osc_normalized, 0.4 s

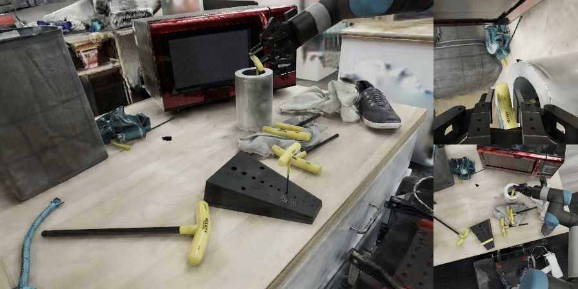R 692 -56 191, 48 77 -41, -31 -29 -90, 21. Camera 194 575 369, 65 -59 -48, -70 -71 -8

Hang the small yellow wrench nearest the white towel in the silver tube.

[-0.012, 0.029, 0.010, -0.352, 0.191, 0.018, 0.49]
